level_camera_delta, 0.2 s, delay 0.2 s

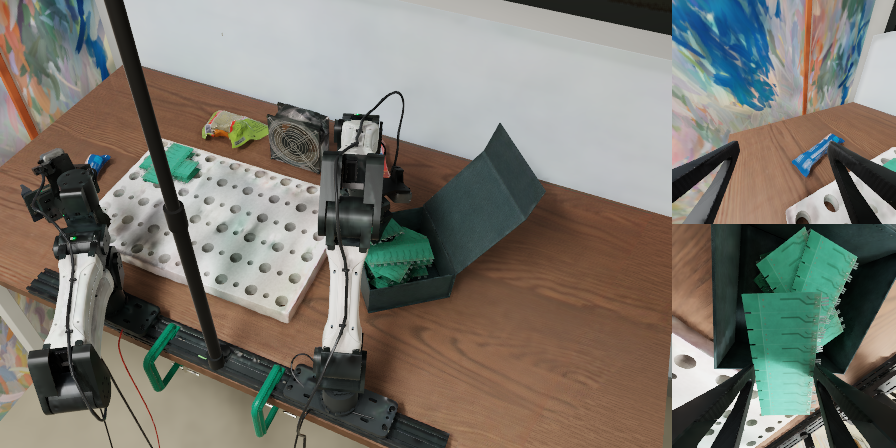R 73 934 817, 15 98 -14, 44 -19 -88, 59. L -574 843 869, -71 6 70, 70 6 71, 91. Camera 1050, 1 75 67, 100 -1 0

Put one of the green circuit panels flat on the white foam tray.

R441488508506489504489 L500500500
